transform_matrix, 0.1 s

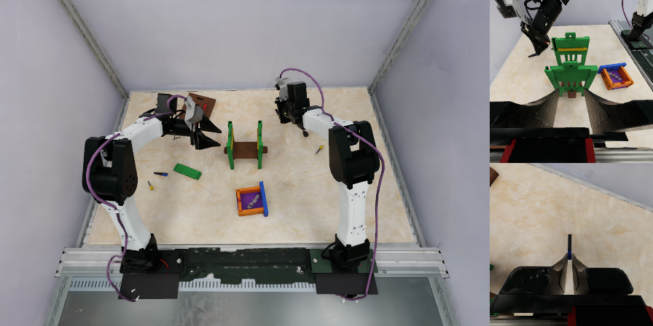R 555 -143 65, 73 27 -63, 35 -94 0, 7. L 393 97 148, -1 -98 -17, -100 1 0, 53. Camera -108 -19 862, 48 3 -88, 0 -100 -3
right matrix: 0.589 0.353 0.727 0.555 0.221 -0.936 0.275 -0.143 0.777 -0.001 -0.629 0.065; gripper: 0.007
left matrix: -0.006 -1.000 -0.007 0.393 -0.174 0.008 -0.985 0.097 0.985 -0.005 -0.174 0.148; gripper: 0.053

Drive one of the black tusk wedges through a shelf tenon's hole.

right matrix: 0.608 0.350 0.713 0.553 0.216 -0.937 0.275 -0.142 0.764 -0.013 -0.645 0.058; gripper: 0.000
left matrix: -0.003 -1.000 -0.008 0.394 -0.176 0.008 -0.984 0.096 0.984 -0.001 -0.176 0.150
